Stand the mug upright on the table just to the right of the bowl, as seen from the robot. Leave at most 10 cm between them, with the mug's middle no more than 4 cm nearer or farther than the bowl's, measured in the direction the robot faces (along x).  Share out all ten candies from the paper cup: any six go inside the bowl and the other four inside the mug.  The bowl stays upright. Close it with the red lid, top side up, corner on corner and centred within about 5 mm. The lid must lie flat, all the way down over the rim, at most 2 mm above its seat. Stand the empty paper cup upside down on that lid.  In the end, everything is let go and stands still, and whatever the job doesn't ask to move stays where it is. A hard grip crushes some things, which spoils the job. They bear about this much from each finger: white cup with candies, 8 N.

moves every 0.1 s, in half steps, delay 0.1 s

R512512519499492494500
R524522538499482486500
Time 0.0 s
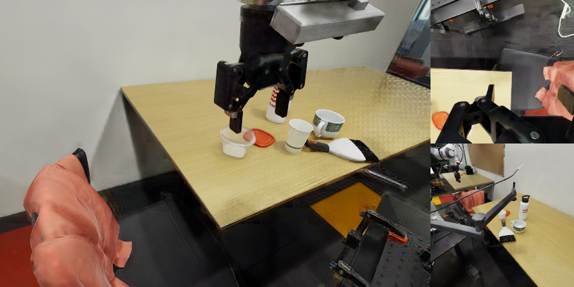C534 R528556342514599500417512446088e626447310

R539538564498470478500
R551550583497462470500
R554554595496458466500
R553554597496456464500
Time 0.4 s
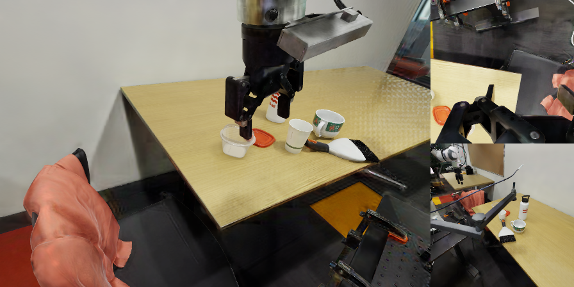C534 R536563351525597504428521434088e622448314

R549550597494454464500
R546548596494454464500
R546548596494454464500
R547548598494454464500
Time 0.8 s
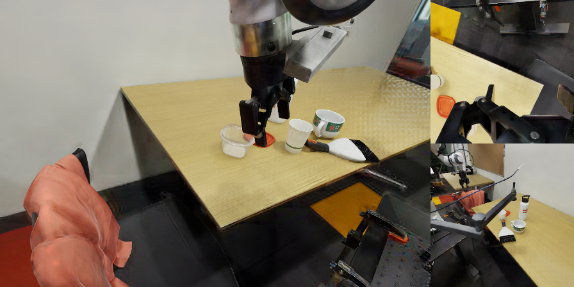C534 R544571365540591510449531420088e615450321

R547548598494454464500
R547548598496454464500
R547548598496454464500
R547548598496456462500
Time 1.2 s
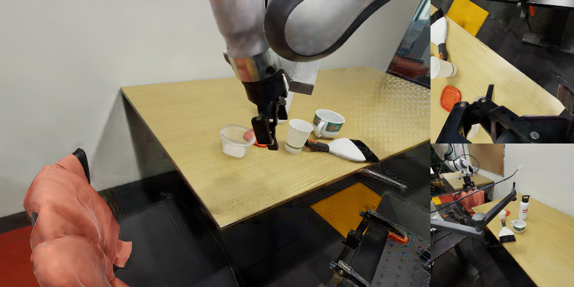C534 R552579377550585518471536411088e609453327

R547546598496456462500
R547546600494456462500
R547548602494456464500
R547548602496456464500
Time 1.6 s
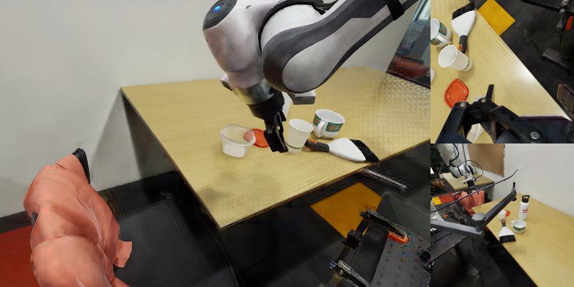C534 R561588392560574531502537407088e602458335

R545548602496456464500
R543550600496456466500
R541554600494454466500
R541556600494454466500
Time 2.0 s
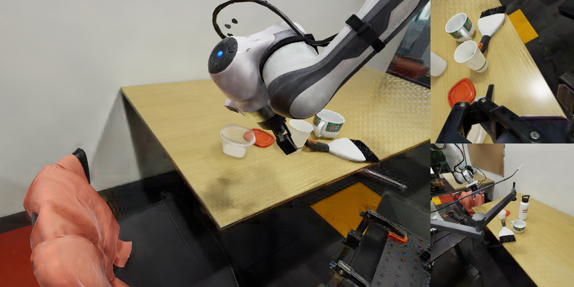C534 R570595406565562544529534410088e598464341

R541558600495454468500
R541558600493456469500
R541558598493456469500
R543558598493456469500
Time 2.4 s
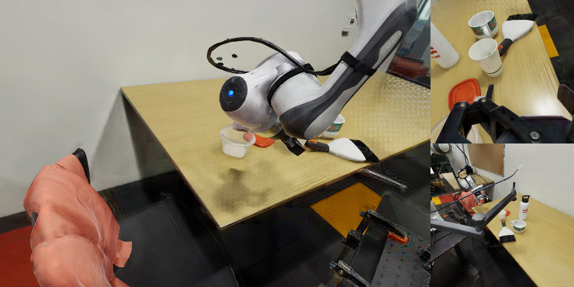C534 R577603420563552558553525419088e594470347

R541560600495454468500
R541560600495454468500
R541562598493456469500
R541562598493456469500
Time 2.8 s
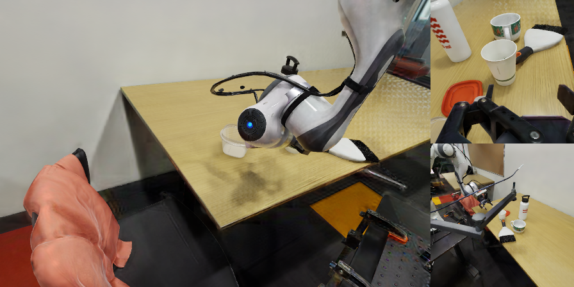C534 R585611434556543571574513434088e591477353

R531554585493462473500
R524546574493468477500
R509530549494480485500
R495516531497488492500
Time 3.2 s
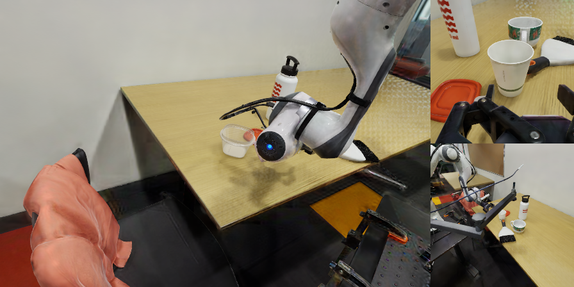C534 R592618444550537579584501446088e590483358

R488508519498492496500
R487502513498494498500
R489500511
R491500511
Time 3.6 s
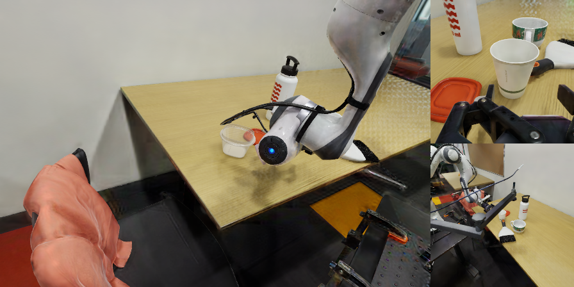C534 R591619445549536580585500448088e589485359

R493502509
R497502506
R498502504
hold
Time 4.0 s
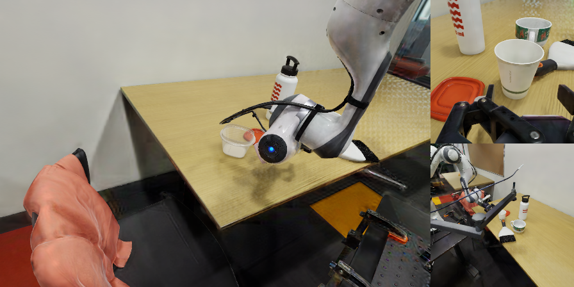C534 R590619446547537580586499449088e589485359

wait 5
R506506515
R510514533
R515524551
R521532564
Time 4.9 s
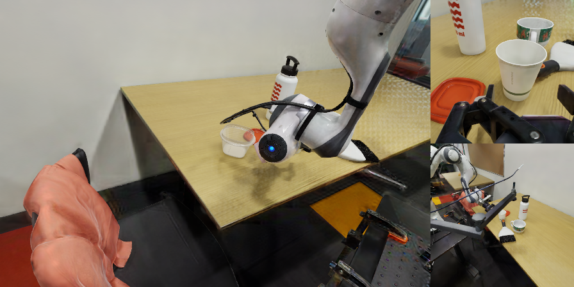C534 R591619449547537580586499450088e589486361

R527536566
R531538563
R530534555
R525532550
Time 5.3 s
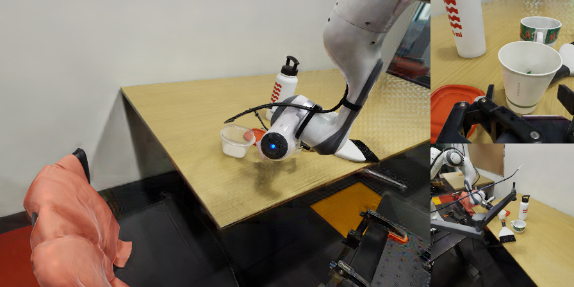C534 R595624458547536580586499449088e590491365

R521526542
R518522538
R519518526
R524516516
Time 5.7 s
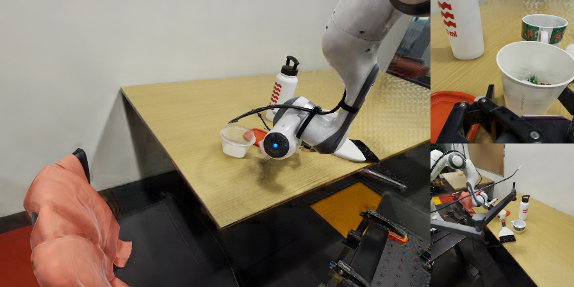C534 R599627464547536580586499449088e591495368

R517512506498502502494
R512508503498502502494
R504504502500502504495
hold
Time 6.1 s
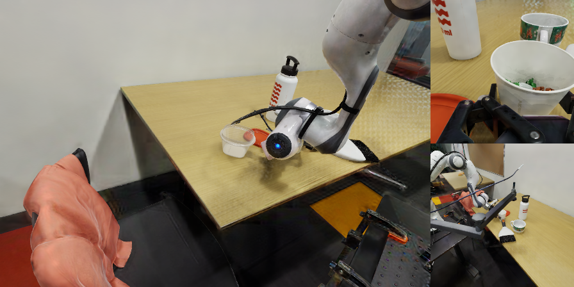C534 R601628465548537580586498449082e591496369

hold
hold
R502504500
R502504500
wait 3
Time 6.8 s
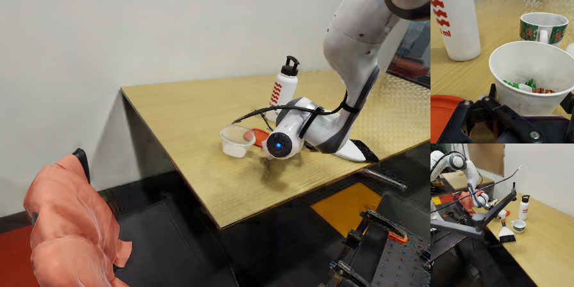C534 R601628465548537580586500449082e592496369

hold
hold
hold
hold
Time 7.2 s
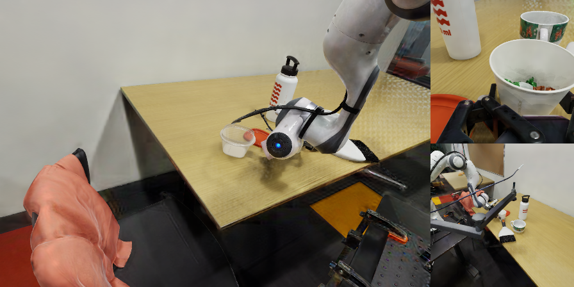C534 R601628465547537580586500449082e592496369

hold
R502498500500500498494
R502500500500500498494
R500500500500500498495
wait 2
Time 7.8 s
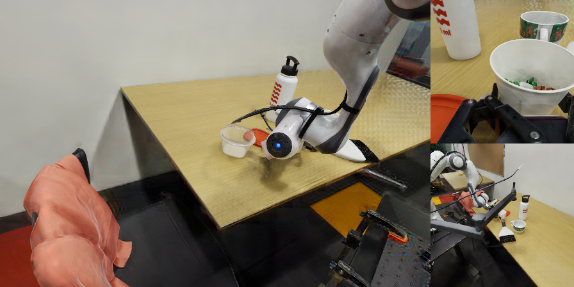C534 R601628465547537580586500449076e592495369

hold
R500478500
R498456500500500500500
R488420497501500506500
R476386497501502510500
R461356488502504518500
R452342479503506524500
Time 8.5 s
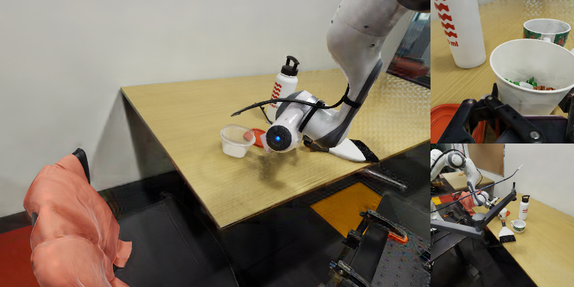C534 R597618468546537581586505449076e594490367

R430358467502508534500
R411380461502510542500
R395422457505510546500
R383458458507512550500
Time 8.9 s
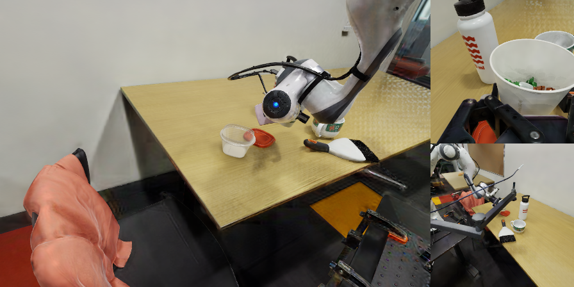C534 R584600468541542581582522447076e598478361

R379488459507512552500
R374504467510514553500
R371508475510514555500
R368512484510514555500
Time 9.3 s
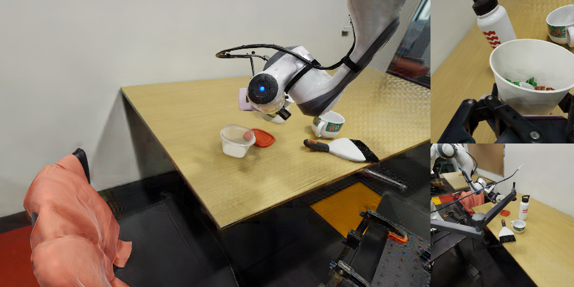C534 R565598463533547582571545445076e596477358

R366516488510514555500
R364518490510514555500
R362524490510514553500
R358528489510514553500
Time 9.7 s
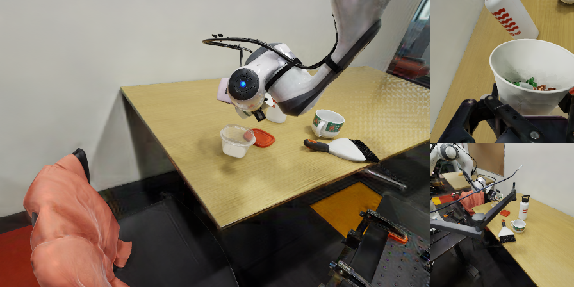C534 R545599461525550583553565445076e592481358

R362544488509514549500
R366558490509512547500
R391562493506510538500
R413558497505508528500
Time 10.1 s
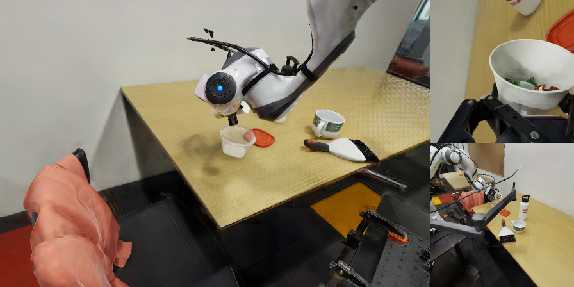C534 R527605459517551584534577447076e586488359

R446538502502506518500
R466518504501504510500
R480504502501504506500
R488498499
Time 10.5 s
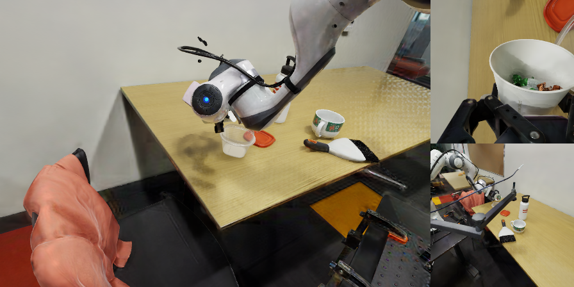C534 R521610460515551585528580447076e583495360

R489498495
R493500493
R493500493
R493500493
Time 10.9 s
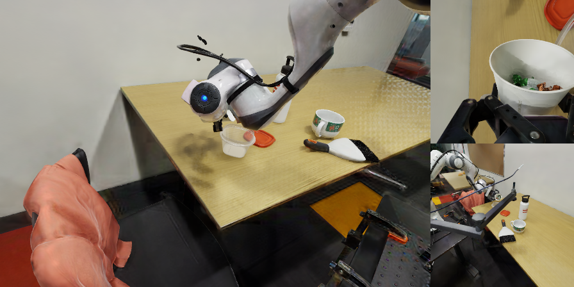C534 R520610460516551584526580446076e582495360

R498500496
hold
R504500504
R504500504
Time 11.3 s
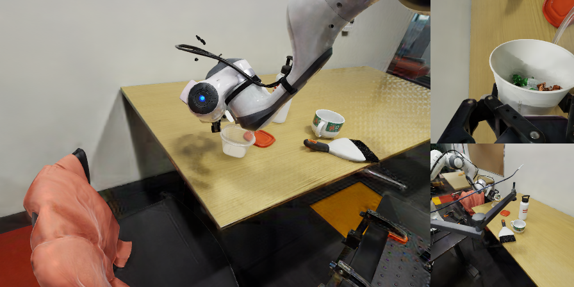C534 R520610459516551584526580446076e582495359

hold
hold
hold
hold
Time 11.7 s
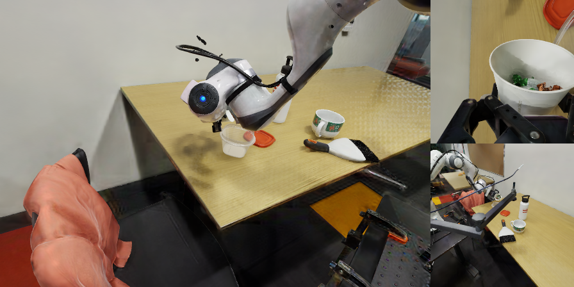C534 R520610459516551584526580446076e582495359

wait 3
R498498498503498510500
R498496498506498517500
R500494498510498521500
R504494496510498523500
R507492491510498521500
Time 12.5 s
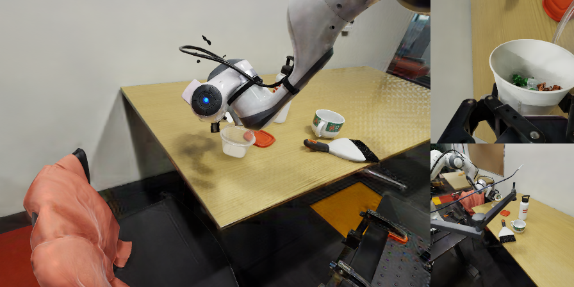C534 R519610460511550586518584449076e582495359

R509490491508498519500
R509488491508496519500
R511484491508496519500
R511482489510496519500
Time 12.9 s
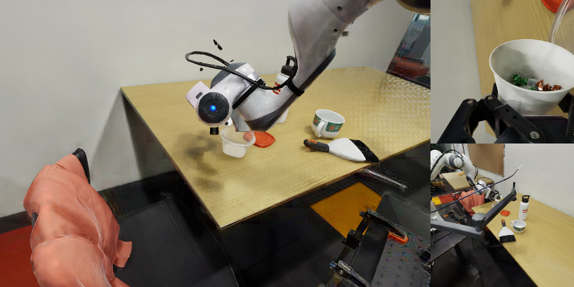C534 R519611460506547588508587452076e582495359

R513482489510496519500
R513480487508496519500
R513480487508498519500
R513480487508498517500
